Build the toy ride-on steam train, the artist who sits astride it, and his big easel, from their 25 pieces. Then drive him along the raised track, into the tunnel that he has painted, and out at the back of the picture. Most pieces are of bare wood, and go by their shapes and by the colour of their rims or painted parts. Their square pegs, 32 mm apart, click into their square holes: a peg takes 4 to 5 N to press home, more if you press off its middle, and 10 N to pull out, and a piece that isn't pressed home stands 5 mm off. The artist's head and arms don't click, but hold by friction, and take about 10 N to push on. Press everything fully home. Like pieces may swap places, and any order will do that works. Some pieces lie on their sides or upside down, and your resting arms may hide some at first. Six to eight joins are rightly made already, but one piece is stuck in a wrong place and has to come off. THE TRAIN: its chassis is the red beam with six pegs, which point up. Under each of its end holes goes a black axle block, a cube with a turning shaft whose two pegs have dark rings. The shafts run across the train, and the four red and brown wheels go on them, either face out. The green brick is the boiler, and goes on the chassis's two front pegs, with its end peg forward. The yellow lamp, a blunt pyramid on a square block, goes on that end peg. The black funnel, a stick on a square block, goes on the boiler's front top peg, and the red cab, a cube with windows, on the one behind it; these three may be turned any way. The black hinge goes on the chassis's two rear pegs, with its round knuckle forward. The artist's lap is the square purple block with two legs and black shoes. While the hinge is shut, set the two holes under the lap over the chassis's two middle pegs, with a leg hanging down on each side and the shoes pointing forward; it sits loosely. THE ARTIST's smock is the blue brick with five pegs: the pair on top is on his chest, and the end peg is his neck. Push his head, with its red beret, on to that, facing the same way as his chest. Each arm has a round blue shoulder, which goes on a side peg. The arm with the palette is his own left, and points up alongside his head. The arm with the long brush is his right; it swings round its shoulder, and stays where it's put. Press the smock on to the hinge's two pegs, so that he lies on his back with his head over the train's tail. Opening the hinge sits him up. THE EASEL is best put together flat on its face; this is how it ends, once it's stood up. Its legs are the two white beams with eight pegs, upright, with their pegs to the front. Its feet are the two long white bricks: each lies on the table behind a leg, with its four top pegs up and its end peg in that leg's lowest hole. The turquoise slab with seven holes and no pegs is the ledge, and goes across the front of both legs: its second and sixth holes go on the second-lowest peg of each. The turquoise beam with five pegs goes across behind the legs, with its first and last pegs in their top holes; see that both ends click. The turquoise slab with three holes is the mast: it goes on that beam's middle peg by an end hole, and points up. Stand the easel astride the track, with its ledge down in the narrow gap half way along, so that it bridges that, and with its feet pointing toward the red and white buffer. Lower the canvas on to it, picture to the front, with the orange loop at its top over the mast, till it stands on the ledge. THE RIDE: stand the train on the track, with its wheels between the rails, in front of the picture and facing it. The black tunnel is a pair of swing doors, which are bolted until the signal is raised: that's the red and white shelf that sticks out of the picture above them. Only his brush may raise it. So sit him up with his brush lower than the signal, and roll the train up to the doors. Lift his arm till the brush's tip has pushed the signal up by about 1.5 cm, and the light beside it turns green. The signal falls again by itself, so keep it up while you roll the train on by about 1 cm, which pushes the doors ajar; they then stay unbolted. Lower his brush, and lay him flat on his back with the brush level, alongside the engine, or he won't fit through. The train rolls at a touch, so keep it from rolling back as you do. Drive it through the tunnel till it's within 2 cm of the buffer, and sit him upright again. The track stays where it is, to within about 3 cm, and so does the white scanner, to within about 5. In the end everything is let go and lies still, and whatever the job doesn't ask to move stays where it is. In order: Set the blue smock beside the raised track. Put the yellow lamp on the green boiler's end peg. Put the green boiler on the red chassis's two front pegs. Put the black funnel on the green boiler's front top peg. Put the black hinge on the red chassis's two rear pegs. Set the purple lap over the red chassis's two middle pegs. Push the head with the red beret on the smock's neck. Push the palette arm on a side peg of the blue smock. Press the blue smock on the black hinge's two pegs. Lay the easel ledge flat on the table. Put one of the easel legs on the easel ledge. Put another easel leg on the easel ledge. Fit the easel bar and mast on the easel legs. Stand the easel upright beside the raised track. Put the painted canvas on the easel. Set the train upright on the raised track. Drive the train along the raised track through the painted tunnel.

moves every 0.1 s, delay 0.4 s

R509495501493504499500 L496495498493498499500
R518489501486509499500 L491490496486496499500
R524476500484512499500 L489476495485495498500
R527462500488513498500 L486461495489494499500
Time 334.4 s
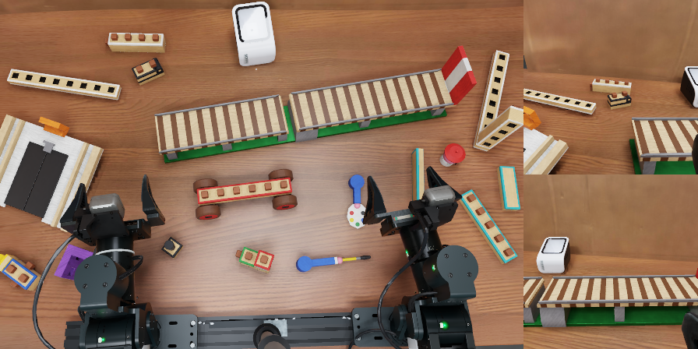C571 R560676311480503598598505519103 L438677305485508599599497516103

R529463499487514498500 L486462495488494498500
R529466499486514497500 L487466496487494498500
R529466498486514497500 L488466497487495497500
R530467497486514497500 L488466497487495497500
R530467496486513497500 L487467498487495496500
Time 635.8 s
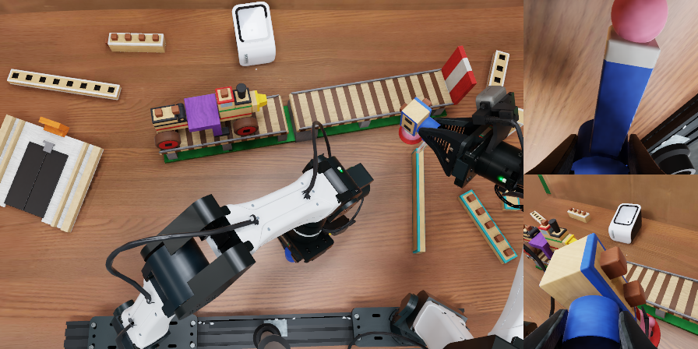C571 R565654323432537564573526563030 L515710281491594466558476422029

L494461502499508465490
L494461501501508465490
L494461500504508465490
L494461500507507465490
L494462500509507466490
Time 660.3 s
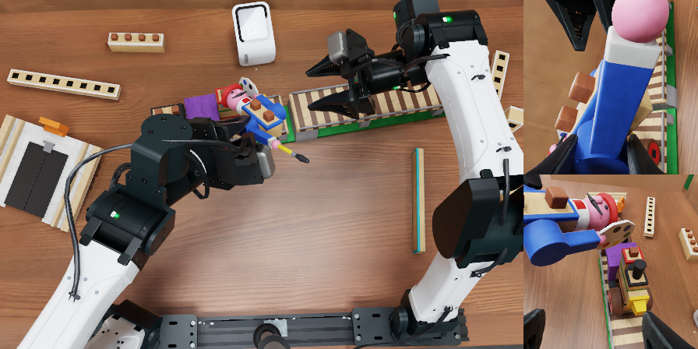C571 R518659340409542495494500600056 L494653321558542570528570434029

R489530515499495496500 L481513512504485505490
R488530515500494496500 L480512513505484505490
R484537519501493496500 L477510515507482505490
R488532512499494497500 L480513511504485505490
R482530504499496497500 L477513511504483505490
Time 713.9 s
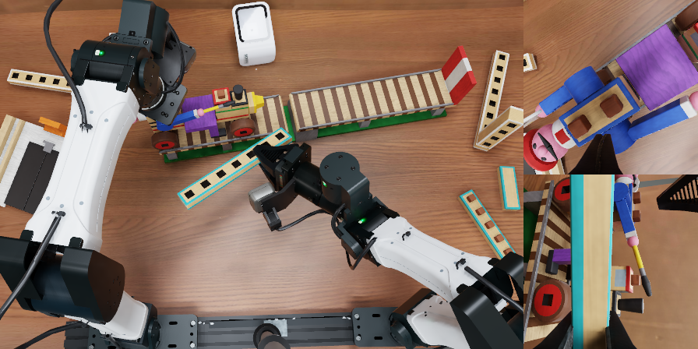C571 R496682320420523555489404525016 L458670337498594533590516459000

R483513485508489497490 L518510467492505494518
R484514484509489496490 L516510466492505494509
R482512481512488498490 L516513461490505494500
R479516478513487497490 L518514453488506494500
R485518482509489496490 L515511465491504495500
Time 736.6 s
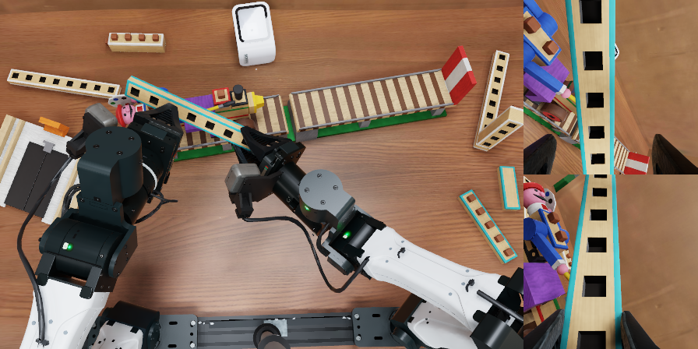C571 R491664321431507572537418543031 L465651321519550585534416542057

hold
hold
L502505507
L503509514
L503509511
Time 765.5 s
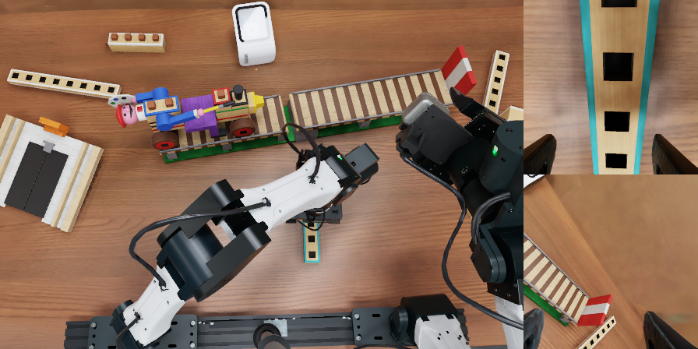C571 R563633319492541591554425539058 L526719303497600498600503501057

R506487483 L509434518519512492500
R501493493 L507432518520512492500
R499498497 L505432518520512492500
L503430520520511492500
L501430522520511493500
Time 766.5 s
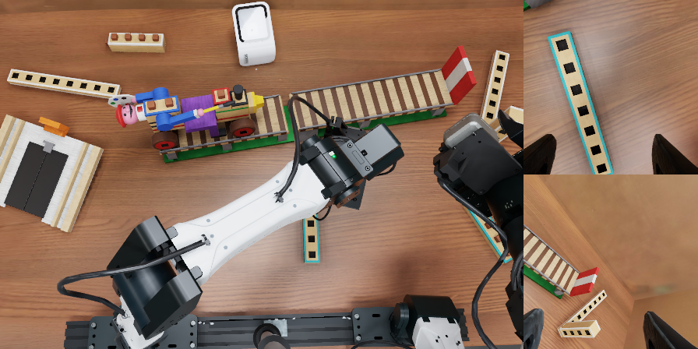C571 R569626309500541591557425534058 L533685310518594528595490472057

L490443530517505494500
L487446533516504495500
L485449538516503495500
R501502501 L483449546516503495500
L486457536514502496500
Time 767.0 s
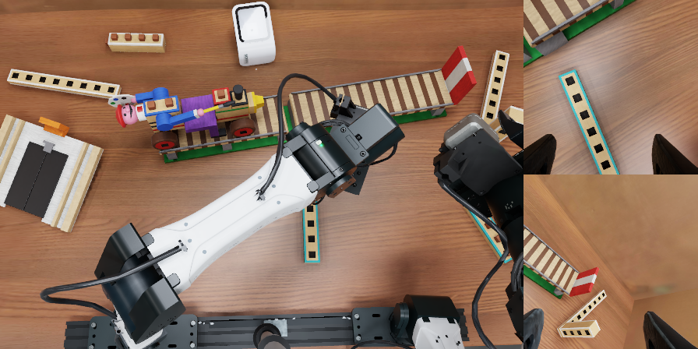C571 R569626308500541591557425533058 L532674317524589538592491462057

L486464535512502497500
R499502501 L484472537511502499500
R499502501 L481473545511501498500
L485479536508501499500
L484485535507502500500
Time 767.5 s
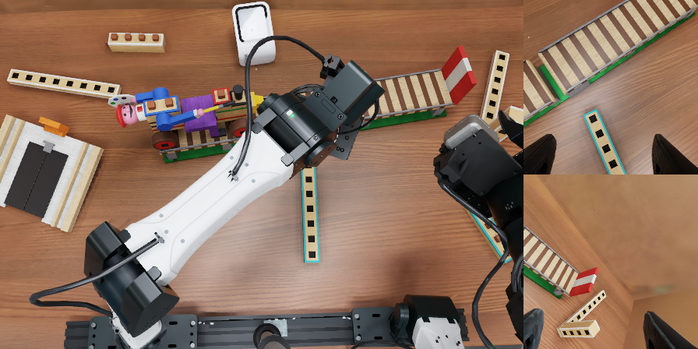C571 R569626308500541591557425533058 L528664329528584547591493459057

R501502501 L483486536507502499500
L479486543507500499500
L482486534506500499500
L482488532506500499500
L480489533506501499500
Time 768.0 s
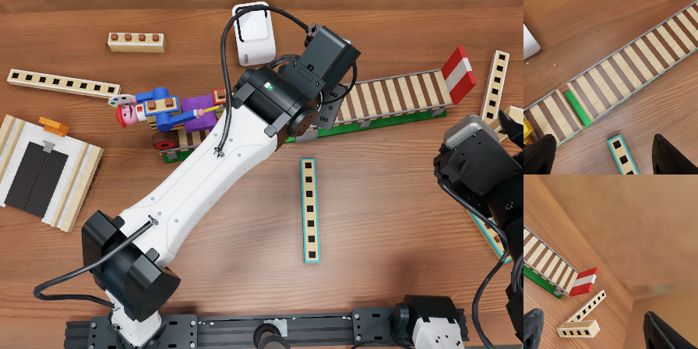C571 R569626308500541591557425533058 L521662344527580554592496460057

L475490539506500499500
L479490532506500500500
L478491530505500500500
L477491531506500499500
L471492537506498499500
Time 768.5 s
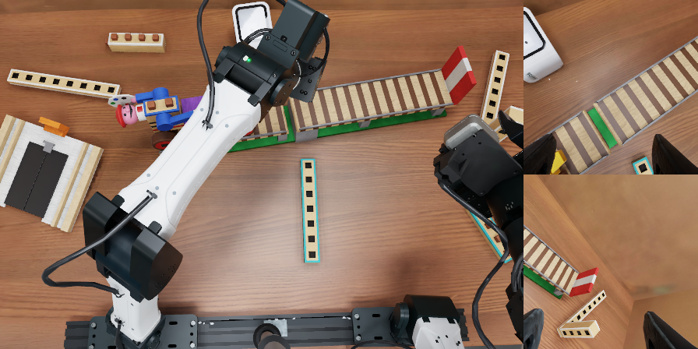C571 R569626308500541591557425533058 L513664356525579556593497463057

L475492529505499499500
L475494527505499500500
L474493528505499499500
L468496532505498500500
L473495527505499500500
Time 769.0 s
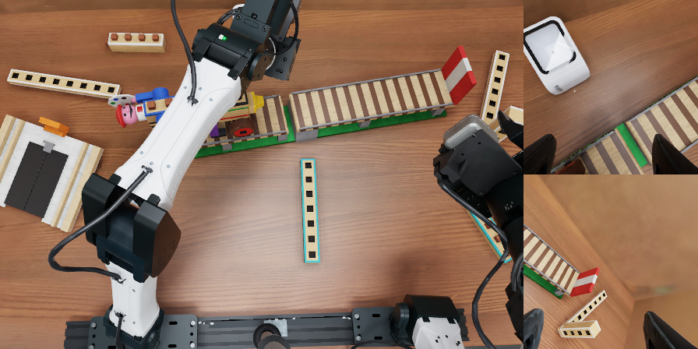C571 R569626308500541591557425534058 L503668367522579558594498467057

L472495525505499500500
L471494525505499500500
L465498528505498500500
L471497524504498500500
L470497522504498500500
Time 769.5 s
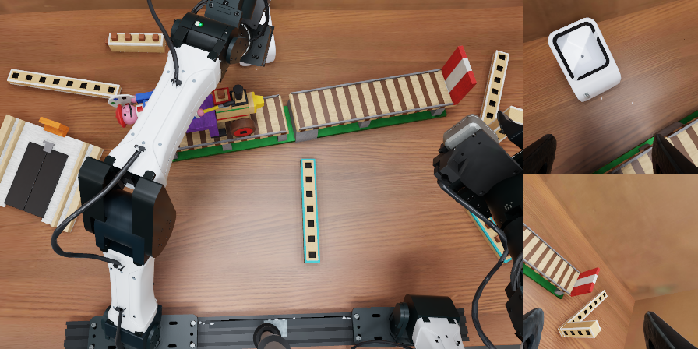C571 R569626308500541591557425534058 L493673376519578560595499470057

L469496522505499500500
L463497525505498500500
L468496520504498500500
L468498519504498500500
L467497519505498500500
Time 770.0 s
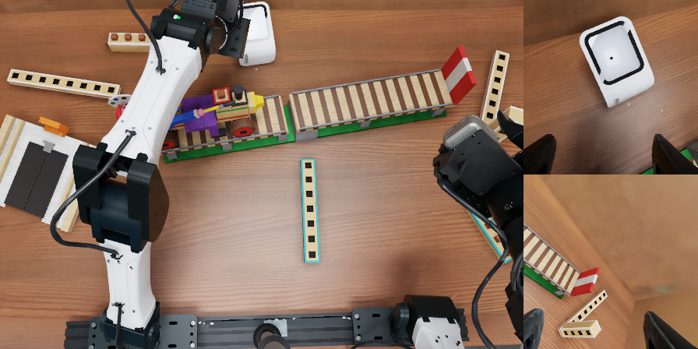C571 R569626308500541591557425534058 L482678383517578561597499474057

L461500520505497500500
L466501516503498501500
L465505513502498501500
L465506513502498501500
L459506515503497500500
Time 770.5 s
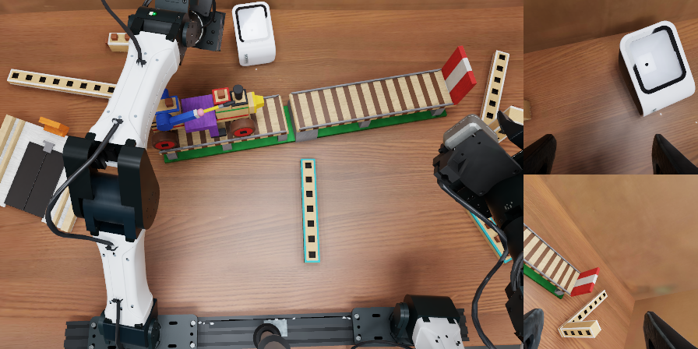C571 R569626308500541591557425534058 L469682390513577563598500480057

L465505511502498501500
L465507509502498501500
L464508509502498501500
L459512508501497500500
L464513505
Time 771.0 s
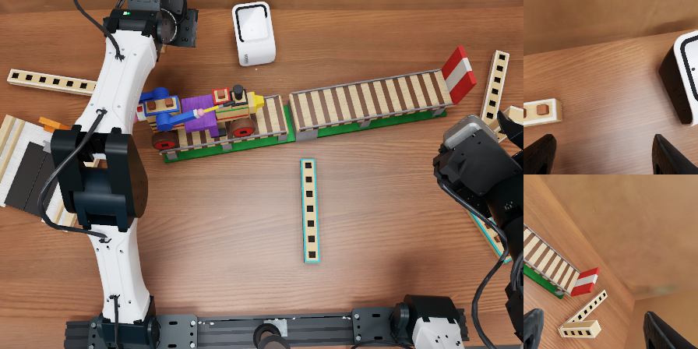C571 R569626308500541591557425534058 L455688394509577563599500486057

L463515504500497501500
L463513504501498501500
L458515502500497501500
L464515500
L464516499499497501500
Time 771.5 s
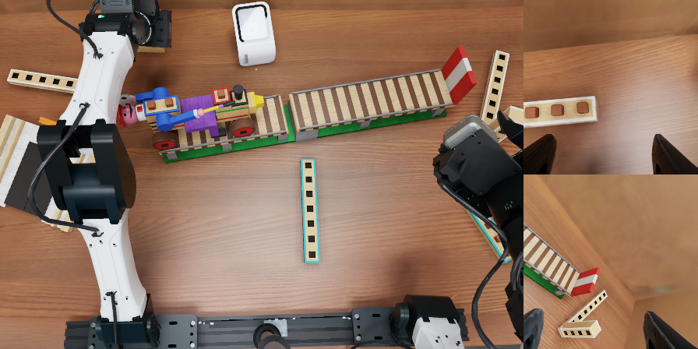C571 R569626308500541591557425534058 L443693396506576564600500491057

L465516499500498501500
L464515498500497500500
L464516497
L473516501
L483515505500500501500
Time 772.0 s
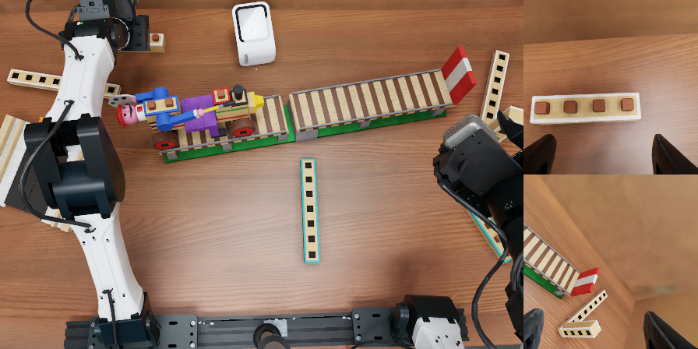C571 R569626308500541591557425534058 L430698397502576565600501496057

L489512508
L490506510
L490497512504500501500
L489490514505500501500
L488488514505500501500
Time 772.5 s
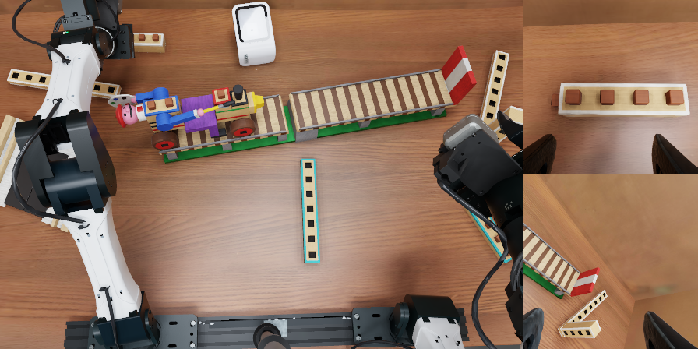C571 R569626308500541591557425534058 L422707396500579562600500500057

L488489514505500501500
L488492511504500501500
L488491509504500501500
L489488508504500501500
L489485508505500501500
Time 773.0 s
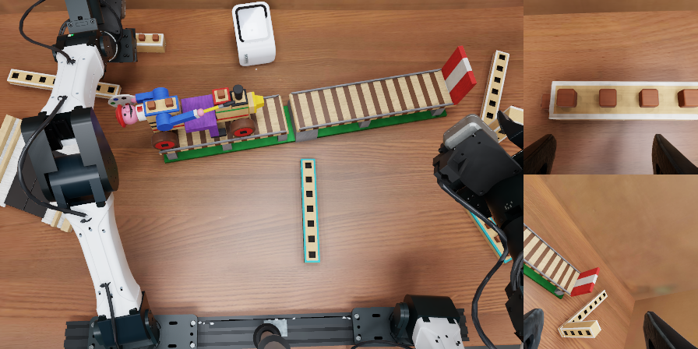C571 R569626308500541591557425534058 L421711398500579562600500500057

L489484508505500501500
L489485508505500501500
L489485507504500501500
L489485507504500501500
L489485507504500501500
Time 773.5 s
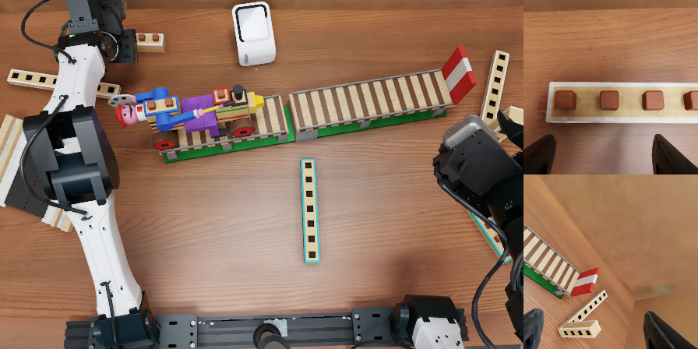C571 R569626308500541591557425534058 L421713399500579562600500500057

L489486507504500501500
L489486507504500501500
L491489505503500501500
L494492504
L495492504
L495492504
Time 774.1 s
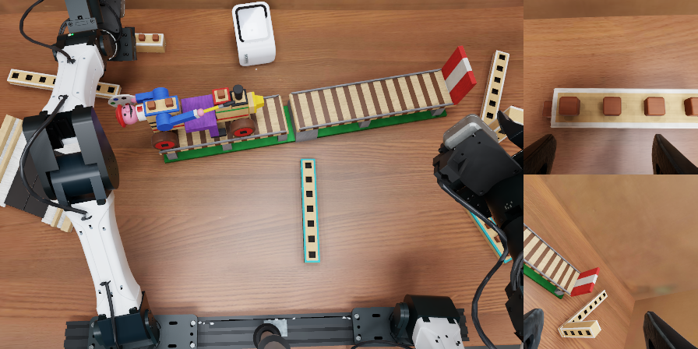C571 R569626308500541591557425534058 L420711400500578563600500500057

L495492504
L495492504
L495492504
L496493502
L497497501
L498499500
hold
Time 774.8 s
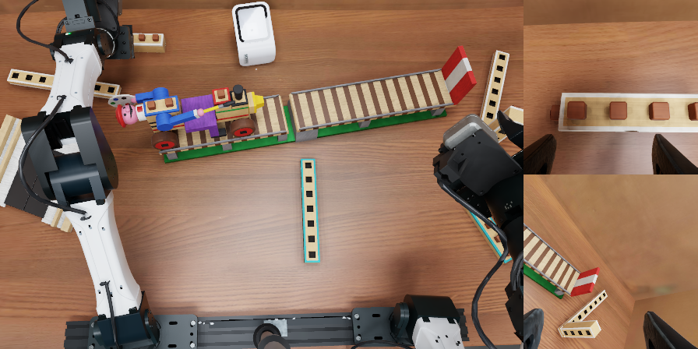C571 R569626308500541591557425534058 L419710401500577564600500500057

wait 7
L500505504
L500510508
L500514509
L501513505
L501511504
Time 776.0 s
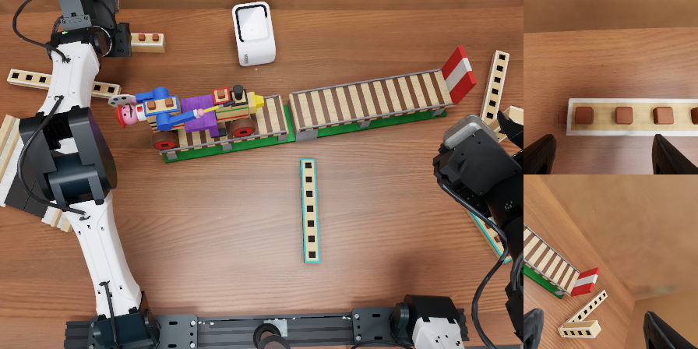C571 R569626308500541591557425534058 L418709401499576565600501500057

L502507505
L502506506
L502509505
L503510505
L503511505
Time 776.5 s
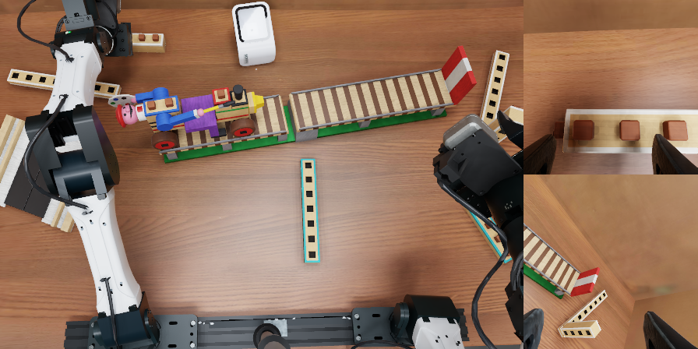C571 R569626308500541591557425534058 L417713404499576565600501500057

L503508503
L504505501
L504502500
L504501500
L504501500
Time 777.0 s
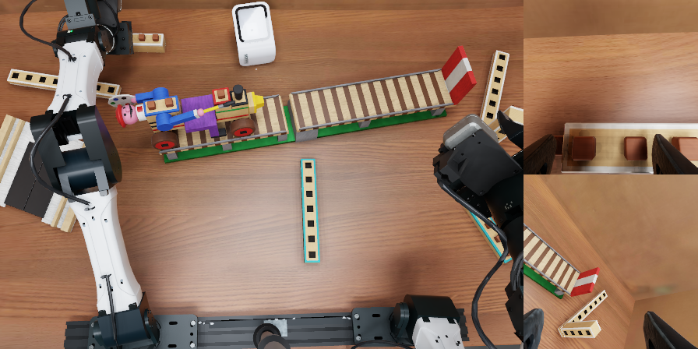C571 R569626308500541591557425534058 L417716407499576565600501500057

L504502500
L504502500
L504502500
L504502500
L504502500
L504501500
L502501500
hold
L500501500500500500460
L501502500499500500460
L501502500499500500460
L501502500500500500460
